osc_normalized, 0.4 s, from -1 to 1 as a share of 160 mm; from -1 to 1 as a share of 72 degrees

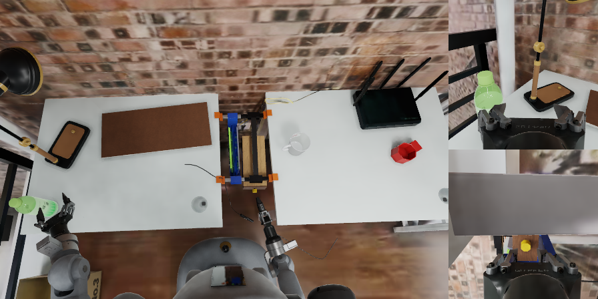R 328 -154 -90, 96 28 0, 0 -1 -100, 35. L 317 602 181, 76 52 -39, 57 -82 0, 86. Camera 168 5 1148, 31 -1 -95, -4 -100 0

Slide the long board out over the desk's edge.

[0.000, 0.000, 0.000, 0.000, 0.000, 0.000, 0.33, 0.328, 0.101, 0.000, 0.184, 0.072, -0.157, -0.69]
